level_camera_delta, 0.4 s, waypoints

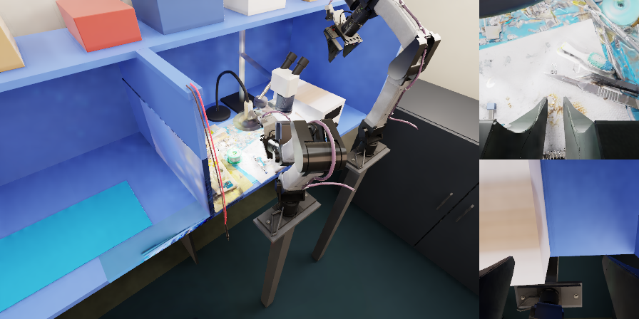R 395 406 1018, -30 86 40, 81 1 59, 87. L 115 683 766, -27 45 85, 91 -17 38, 15. Camera 713, 0 70 72, 100 0 0

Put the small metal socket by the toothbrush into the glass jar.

R500500500500500500500 L487514535506508519501
